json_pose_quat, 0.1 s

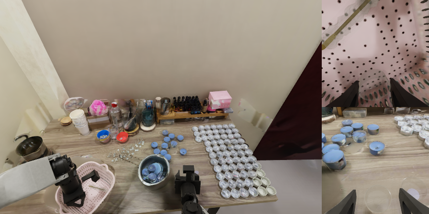R 521 -41 40, 92 -3 -38, -4 -100 0, 55. L 411 414 25, -19 -6 -98, -80 -57 19, 41. Base. Camera 156 58 748, 76 1 -64, 0 -100 -2
{"right": {"position": [0.521, -0.041, 0.040], "rotation": [0.011, 0.831, -0.015, 0.555], "gripper": 0.055}, "left": {"position": [0.411, 0.414, 0.025], "rotation": [0.070, 0.883, -0.458, -0.071], "gripper": 0.041}, "base": [0.000, 0.000, 0.000]}

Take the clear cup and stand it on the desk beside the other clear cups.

{"right": {"position": [0.520, -0.037, 0.045], "rotation": [-0.002, 0.830, -0.001, 0.558], "gripper": 0.056}, "left": {"position": [0.412, 0.414, 0.027], "rotation": [0.072, 0.883, -0.458, -0.069], "gripper": 0.038}}
